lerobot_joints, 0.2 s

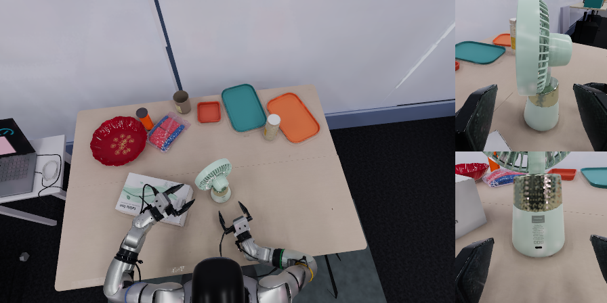R joints -32 -49 78 -18 38 -22 -51, 282 -35 70, 91 40 -8, 40 -92 -1, 80. L joints -19 67 -12 -12 -65 8 -33, 317 113 188, 57 -82 -10, -82 -57 2, 64. Camera 73 -32 1076, 41 0 -91, -4 -100 -1
{"right_j1.pos": -32.0, "right_j2.pos": -48.5, "right_j3.pos": 77.6, "right_j4.pos": -18.0, "right_j5.pos": 38.1, "right_j6.pos": -22.1, "right_j7.pos": -51.0, "right_grip.pos": 99, "left_j1.pos": -18.8, "left_j2.pos": 67.2, "left_j3.pos": -11.6, "left_j4.pos": -12.4, "left_j5.pos": -64.9, "left_j6.pos": 7.5, "left_j7.pos": -32.9, "left_grip.pos": 80}

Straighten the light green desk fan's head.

{"right_j1.pos": -31.9, "right_j2.pos": -48.7, "right_j3.pos": 77.6, "right_j4.pos": -18.6, "right_j5.pos": 37.7, "right_j6.pos": -22.2, "right_j7.pos": -51.3, "right_grip.pos": 100, "left_j1.pos": -18.8, "left_j2.pos": 67.2, "left_j3.pos": -11.6, "left_j4.pos": -12.4, "left_j5.pos": -64.9, "left_j6.pos": 7.5, "left_j7.pos": -32.9, "left_grip.pos": 80}
